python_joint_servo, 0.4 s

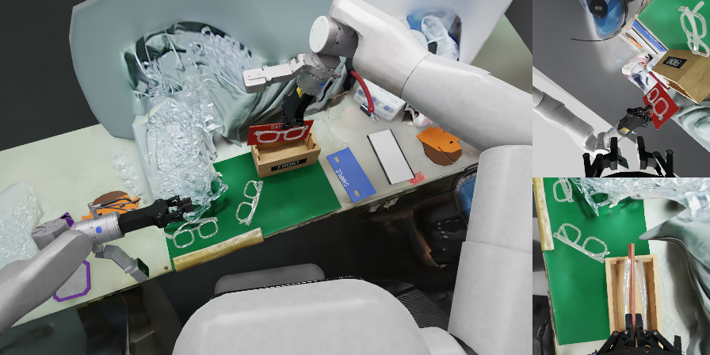R joints 104 24 -115 -62 50 22 71, 507 -85 207, -8 35 -93, 99 8 -6, 3. L joints -61 88 92 -108 83 -11 55, 324 167 226, 19 -97 -13, 70 23 -68, 22. Camera 119 20 844, 37 -5 -93, -15 -99 0
right.servo_j([1.817, 0.413, -2.015, -1.078, 0.873, 0.389, 1.232])
right.gripper.move(0.003)
left.servo_j([-1.060, 1.539, 1.600, -1.888, 1.445, -0.184, 0.954])
left.gripper.move(0.022)

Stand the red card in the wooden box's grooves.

right.servo_j([1.837, 0.376, -2.053, -1.083, 0.826, 0.397, 1.209])
right.gripper.move(0.000)
